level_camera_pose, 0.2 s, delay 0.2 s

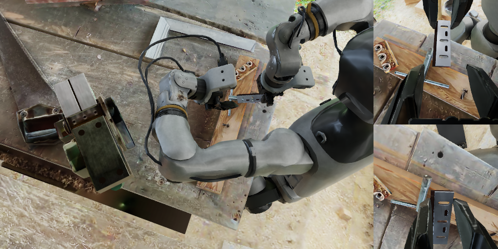R 192 717 338, -3 100 5, 13 5 -99, 22. L 112 698 328, 79 60 12, 13 3 -99, 43. Camera 828, 0 94 34, 100 0 0
R548679334497600505513505401022 L528675332579560512513503401043

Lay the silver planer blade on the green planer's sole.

R548679334497600505513505401000 L534679333580560507507503400044
